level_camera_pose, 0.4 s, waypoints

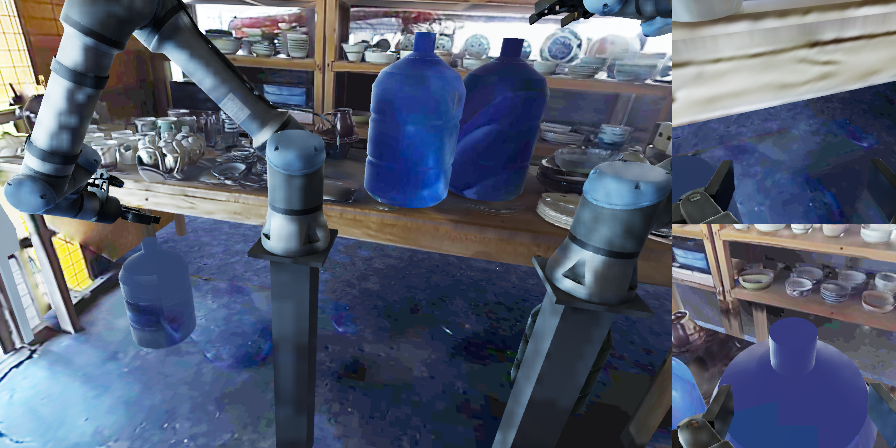R 519 -75 1059, -21 44 87, 97 0 23, 87. L -527 481 1008, 44 48 76, 87 0 -50, 88. Camera 407, 2 43 90, 100 -5 0
R630481515479544587597500523087 L368620502544548576587500450088

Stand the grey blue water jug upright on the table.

L341648517529547583594500467088
